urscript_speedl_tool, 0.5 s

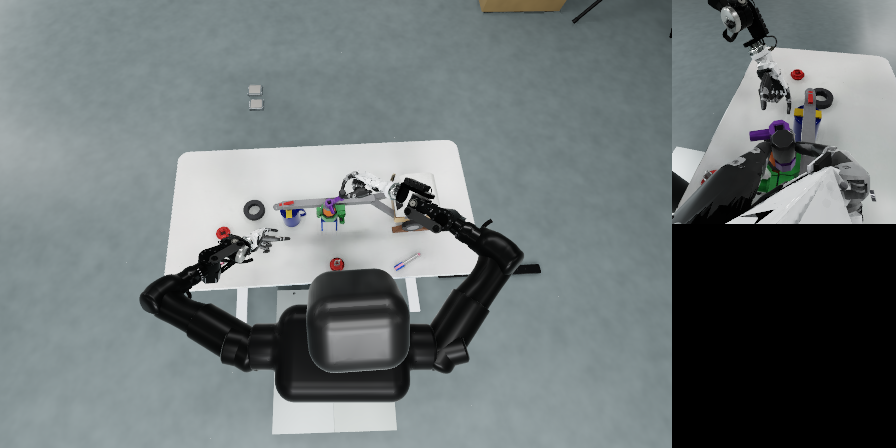R 35 934 453, -85 50 -19, -22 0 98, 20, tips -17 121 198, -18 161 214, -29 117 165, -49 121 160, -70 124 156. L -182 1151 382, 86 43 29, -51 67 53, 91, tips 15 76 203, 16 194 201, 30 114 158, 51 119 153, 72 125 149. Camera 1207, 1 94 35, 100 -1 0

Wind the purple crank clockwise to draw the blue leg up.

speedl(in_tool([0.000, -0.014, 0.000, 0.00, 0.00, 0.00]), a=5) # right
rq_move(255) # right
set_thumb([0.000, 0.000, 0.000]) # right
set_index([0.000, 0.000, 0.000]) # right
set_middle([0.000, 0.000, 0.000]) # right
set_ring([0.000, 0.000, 0.000]) # right
set_little([0.000, 0.000, 0.000]) # right
speedl(in_tool([-0.014, 0.022, -0.013, -0.06, 0.12, 0.14]), a=5) # left
rq_move(14) # left
set_thumb([0.000, 0.000, 0.000]) # left
set_index([0.000, 0.000, 0.000]) # left
set_middle([0.000, 0.000, 0.000]) # left
set_ring([0.000, 0.000, 0.000]) # left
set_little([0.000, 0.000, 0.000]) # left
